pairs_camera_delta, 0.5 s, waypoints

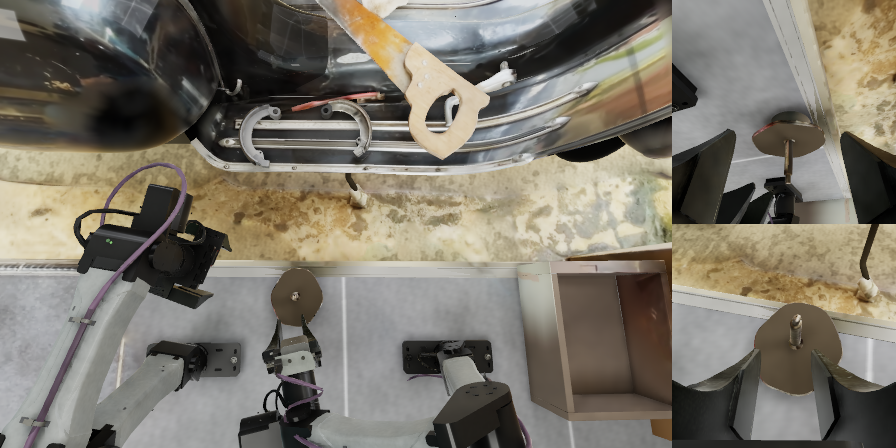R -87 192 667, -22 -86 45, 98 -19 10, 42. L -237 91 674, -4 19 98, 34 -92 19, 87. Camera 824, 4 -19 -98

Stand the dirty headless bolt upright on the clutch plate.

R: position x=+10 y=-5 z=-17 rotation rx=+1.0 ry=+1.5 rz=-0.2 grip=-1 | L: grip=+1
